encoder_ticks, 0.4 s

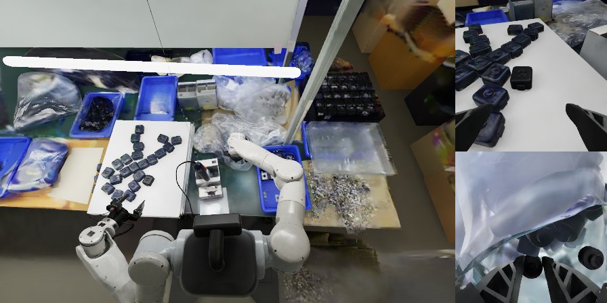R joints -18 -71 -9 -60 147 30 -60, 509 -93 19, 14 -2 -99, -17 -98 0, 21. L joints 129 -76 -151 -122 -9 28 -72, 256 405 183, 77 -32 -56, -39 -92 -1, 82. Camera -21 -28 1197, 45 -1 -89, -5 -100 -1
1847,1244,1950,1364,3725,2386,1363,21,3520,1187,334,663,1948,2366,1228,82

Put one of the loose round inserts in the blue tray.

1909,1336,1975,1209,3784,2388,1276,10,3520,1187,334,663,1948,2366,1228,82
